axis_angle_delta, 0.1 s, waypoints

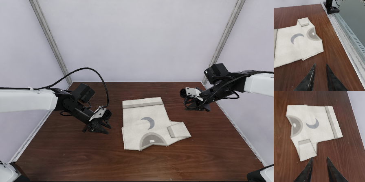R 311 -238 160, 24 54 -80, 97 -10 23, 32. L 207 135 117, -18 -74 -65, -97 23 1, 26. Camera -79 6 575, 77 0 -63, 0 -100 0

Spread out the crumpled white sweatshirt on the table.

right position: -0.1 -0.5 -0.6; rotation: -0.76 0.56 -0.34 2.2; gripper: 3.3
left position: -0.1 0.0 -0.1; rotation: 0.40 0.90 -0.18 0.3; gripper: 2.6
